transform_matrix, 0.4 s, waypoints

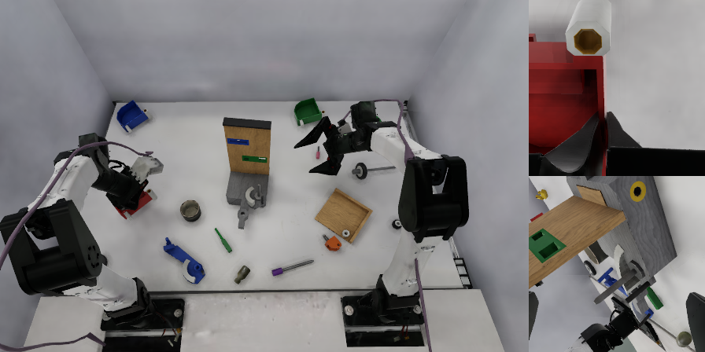R 402 -132 130, 27 74 -62, -43 -48 -76, 92. L 278 361 79, 19 -27 -94, -74 -68 4, 3. Camera -109 9 852, 53 -2 -85, -2 -100 1
right matrix: 0.863 -0.427 0.270 0.402 -0.470 -0.484 0.738 -0.132 -0.185 -0.764 -0.618 0.130; gripper: 0.092
left matrix: 0.649 -0.736 0.194 0.278 -0.685 -0.676 -0.272 0.361 0.331 0.044 -0.943 0.079; gripper: 0.003

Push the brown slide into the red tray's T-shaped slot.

right matrix: 0.868 -0.423 0.259 0.402 -0.460 -0.493 0.739 -0.132 -0.185 -0.760 -0.622 0.130; gripper: 0.091
left matrix: 0.647 -0.736 0.199 0.278 -0.686 -0.676 -0.267 0.361 0.332 0.036 -0.943 0.082; gripper: 0.000
